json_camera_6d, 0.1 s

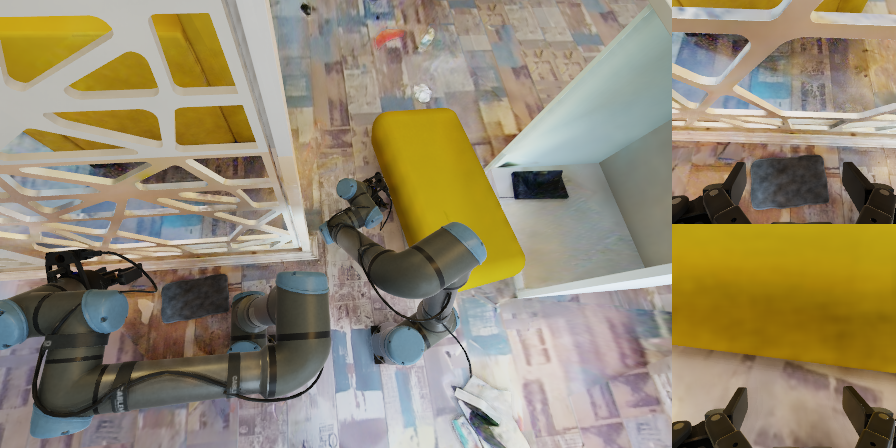R 203 -120 1282, 56 2 83, 40 87 -29, 87. L -562 118 775, -6 -17 98, 99 -10 4, 87. Camera 1217, 4 -34 -94
{"right": {"position": [0.203, -0.120, 1.282], "rotation": [0.722, -0.494, -0.484, 0.400, 0.869, -0.289], "gripper": 0.087}, "left": {"position": [-0.562, 0.118, 0.775], "rotation": [-0.095, -0.979, -0.178, 0.994, -0.104, 0.045], "gripper": 0.087}}

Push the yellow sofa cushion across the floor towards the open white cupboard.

{"right": {"position": [0.219, -0.067, 1.269], "rotation": [0.670, -0.484, -0.563, 0.384, 0.875, -0.295], "gripper": 0.088}, "left": {"position": [-0.562, 0.117, 0.775], "rotation": [-0.095, -0.979, -0.178, 0.994, -0.104, 0.045], "gripper": 0.088}}
